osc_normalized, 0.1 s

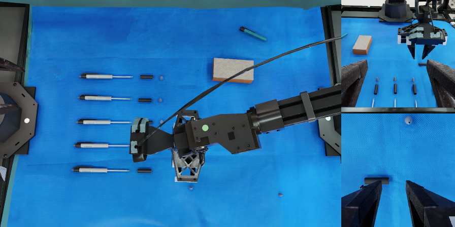R -86 -15 63, -1 7 -100, 100 -2 -1, 26. L -5 286 289, -2 -100 -6, -100 1 4, 63. Camera -167 20 769, 24 -1 -97, 0 -100 1

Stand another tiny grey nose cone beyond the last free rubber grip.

[-0.063, -0.157, 0.015, 0.000, 0.000, 0.000, 0.15, 0.000, 0.000, 0.000, 0.000, 0.000, 0.000, -1.00]
